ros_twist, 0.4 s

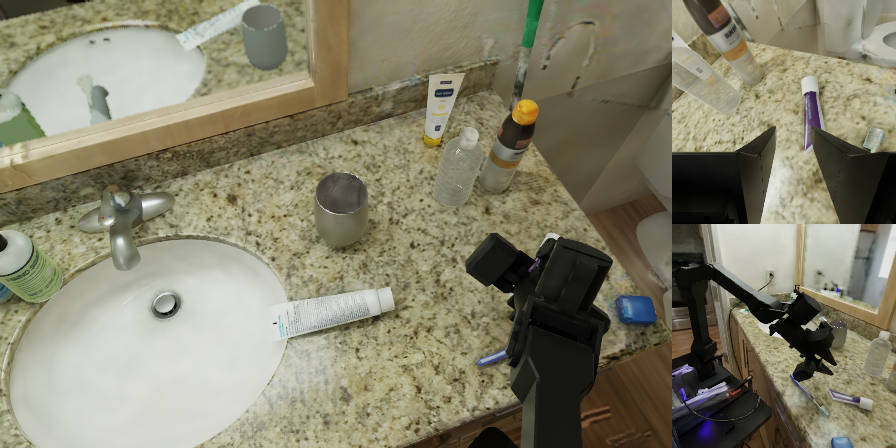R 206 -420 88, 39 -67 -63, -92 -25 -30, 32. Camera 146 0 758, 39 -35 -85, -67 -74 -1

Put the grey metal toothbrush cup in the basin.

twist: {linear: {x: 0.121, y: 0.033, z: 0.077}, angular: {x: -0.01, y: 0.19, z: 0.38}}
gripper: {position: 0.032}
